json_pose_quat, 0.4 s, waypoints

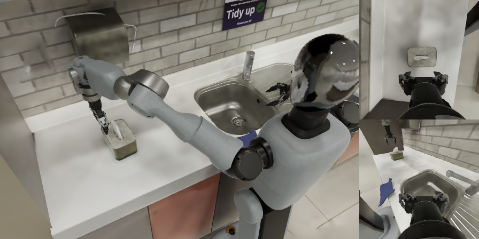R 387 -266 123, 51 60 -62, 77 -63 3, 102. L 526 535 167, 0 -2 -100, -100 -10 0, 99. Camera -363 627 1056, 62 -33 -71, -46 -89 1
{"right": {"position": [0.387, -0.266, 0.123], "rotation": [0.175, -0.810, -0.391, -0.400], "gripper": 0.102}, "left": {"position": [0.526, 0.535, 0.167], "rotation": [0.008, 0.741, -0.672, 0.006], "gripper": 0.099}}

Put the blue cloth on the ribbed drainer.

{"right": {"position": [0.369, -0.234, 0.114], "rotation": [0.185, -0.797, -0.469, -0.334]}, "left": {"position": [0.525, 0.565, 0.130], "rotation": [0.001, 0.744, -0.669, -0.001]}}
